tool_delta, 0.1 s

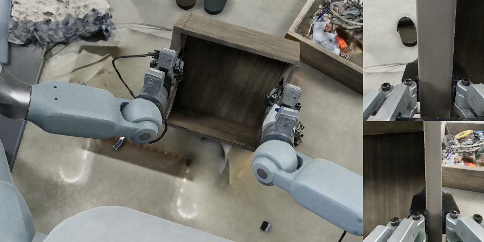R 287 917 388, 27 45 85, 95 0 -31, 12. L -12 918 484, 27 45 85, 95 1 -30, 24. Camera 1182, 0 96 28, 100 0 0

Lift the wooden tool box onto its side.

R521501512501519500488 L520502509501519499476
